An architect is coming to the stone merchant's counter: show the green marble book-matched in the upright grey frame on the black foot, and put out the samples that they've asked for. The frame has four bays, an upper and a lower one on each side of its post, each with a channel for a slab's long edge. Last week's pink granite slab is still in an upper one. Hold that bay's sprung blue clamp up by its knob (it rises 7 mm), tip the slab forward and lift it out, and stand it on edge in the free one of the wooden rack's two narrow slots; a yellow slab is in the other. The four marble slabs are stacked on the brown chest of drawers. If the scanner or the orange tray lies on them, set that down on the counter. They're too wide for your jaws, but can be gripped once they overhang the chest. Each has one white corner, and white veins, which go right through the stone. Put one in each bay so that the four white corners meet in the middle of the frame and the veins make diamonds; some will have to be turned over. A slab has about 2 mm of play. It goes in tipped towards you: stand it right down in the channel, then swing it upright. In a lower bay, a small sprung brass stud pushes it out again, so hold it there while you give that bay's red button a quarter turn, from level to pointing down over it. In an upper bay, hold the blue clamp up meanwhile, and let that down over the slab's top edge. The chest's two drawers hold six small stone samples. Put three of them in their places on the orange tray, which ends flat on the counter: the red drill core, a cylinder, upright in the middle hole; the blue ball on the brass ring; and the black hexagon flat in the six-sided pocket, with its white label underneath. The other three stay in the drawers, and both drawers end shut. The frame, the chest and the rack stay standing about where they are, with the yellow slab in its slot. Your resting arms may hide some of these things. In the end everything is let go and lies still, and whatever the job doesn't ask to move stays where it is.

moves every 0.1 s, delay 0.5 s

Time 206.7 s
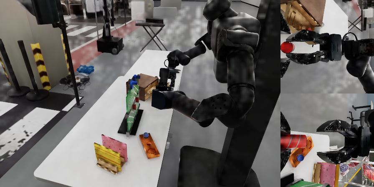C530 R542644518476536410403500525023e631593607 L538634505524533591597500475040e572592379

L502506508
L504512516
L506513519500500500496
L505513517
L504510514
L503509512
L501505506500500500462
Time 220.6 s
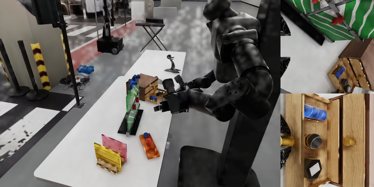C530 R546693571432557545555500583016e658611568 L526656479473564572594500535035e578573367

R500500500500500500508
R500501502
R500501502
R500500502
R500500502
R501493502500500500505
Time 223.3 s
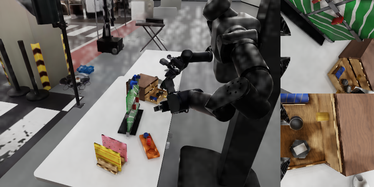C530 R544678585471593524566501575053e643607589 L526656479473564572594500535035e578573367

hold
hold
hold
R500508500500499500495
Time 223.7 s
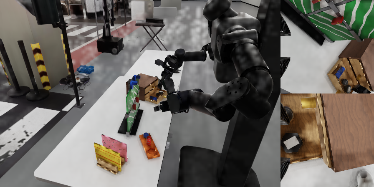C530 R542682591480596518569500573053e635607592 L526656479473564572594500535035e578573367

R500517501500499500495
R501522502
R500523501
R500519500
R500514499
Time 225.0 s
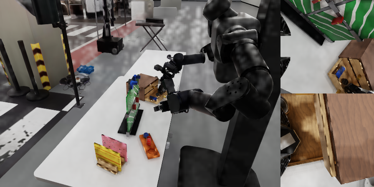C530 R542693592481597518568500573039e632609591 L526656479473564572594500535035e578573367

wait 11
R501490498 L504491507507507503514
R501479498 L509482515515514507514
R500461498500499502490 L512479517519519510519
R500449496499498504490 L514477520522522511512
R499452481493492513490 L513475521523522512508
R498461469488486520490 L510475521523521512500
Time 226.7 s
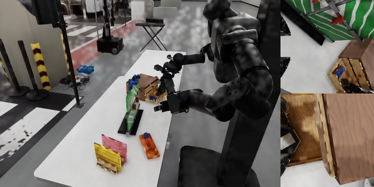C530 R542693591481597517568500573039e633609591 L526655481474562574595501533036e578574367

R505470462486484522490e547472507 L509474521523521512500
R504473462486484523490e545474501 L508474521523521512500
R506475461486484522490 L505478518519517510500
R506475461485485522490 L503482515516514509500
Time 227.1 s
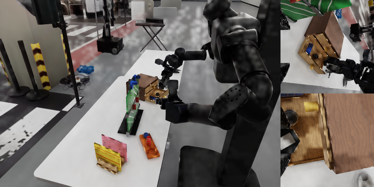C530 R542678588476596512566507575039e638605594 L533644489493534594599510504055e580581370

R505475460485485522490 L502487510511510507500
R504476461485485522490 L500492509508506504500
R502475460485484523490 L500496504504503502500
R503477460485485522490
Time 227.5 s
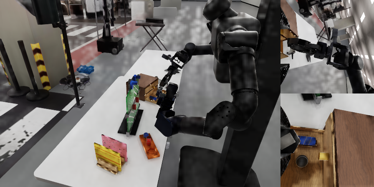C530 R540665571445582483538543582039e654596596 L539633498521503598593529479057e580600384

R503478458484485522490
R502477458484484523490
R500476458484484523490
R499476458484485523490
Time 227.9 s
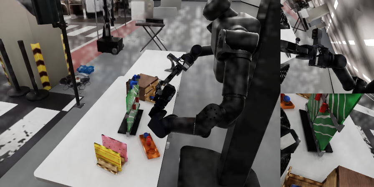C530 R541653553430552452499568574039e664593591 L540628502534490593587540472057e575608395

R498477460485486522490
R498479463486486520490
R497482471489489517490
R497486477492492514490
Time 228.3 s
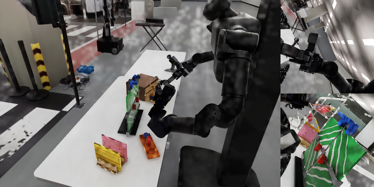C530 R543642535433514427459576551039e662597587 L540628503535490593587540472057e575609396

R498490484494494509490
R498493489496496506490
R498497495498498504490
R498499498
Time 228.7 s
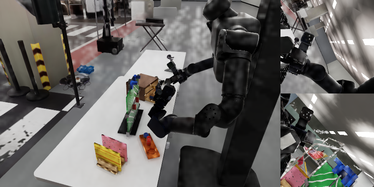C530 R544633520451479415429567524039e652608581 L540628503535490593587540472057e575609396

hold
hold
hold
L502501509
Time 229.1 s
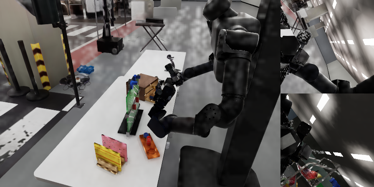C530 R544629514462466414420559512039e645613577 L540628503535490593587540472057e575609396

L504502518
L505501522500500499495
L505500521500500499495
L504500517
L504500515
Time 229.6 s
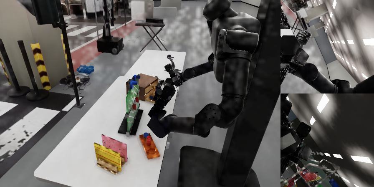C530 R543629513462466414420558512039e644614576 L541628503535490593587541472057e575609396

L502500508500500500460
L500499503500500500460
L500499501500501500460
L502500501500501500462
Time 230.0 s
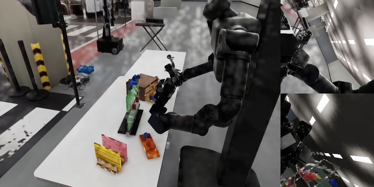C530 R543629513462466414420558512039e644614576 L542629511535491593587540472053e575611399

L502500501500500500462
L502501501500500500462
L502501500
hold
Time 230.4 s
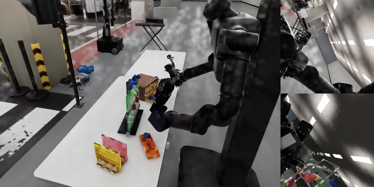C530 R543629513462466414419558512039e644614576 L543629513534490593587540472039e575612401

hold
hold
hold
hold
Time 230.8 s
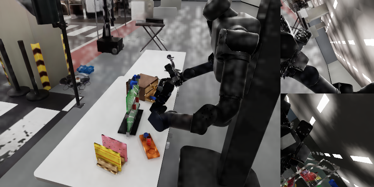C530 R543629513462465414419558512039e644614576 L542628514534490593587540472039e575612401

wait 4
R500500500500500500514
R500500500500500500509
R500500500500500500507
L497497500
L496497500
L497498500
L497499500
R502502505500500500507 L498500500
R504504509500500500507
